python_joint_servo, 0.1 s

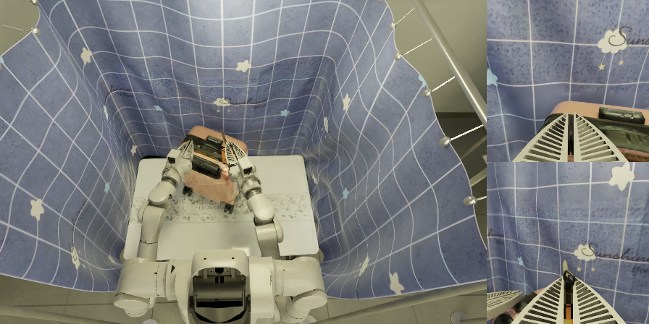R joints -85 3 -25 -158 -17 -61 11, 528 -13 556, 93 35 -11, 35 -94 0, 8. L joints 79 13 0 -140 -17 54 -1, 616 168 442, 94 -22 -27, -22 -97 0, 4. Camera -140 -46 1521, 52 -2 -85, -1 -100 1
right.servo_j([-1.490, 0.046, -0.436, -2.766, -0.303, -1.066, 0.186])
right.gripper.move(0.008)
left.servo_j([1.386, 0.229, -0.008, -2.439, -0.297, 0.945, -0.014])
left.gripper.move(0.004)

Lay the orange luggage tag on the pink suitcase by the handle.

right.servo_j([-1.467, 0.055, -0.427, -2.754, -0.295, -1.074, 0.198])
right.gripper.move(0.000)
left.servo_j([1.378, 0.230, -0.005, -2.431, -0.295, 0.941, -0.013])
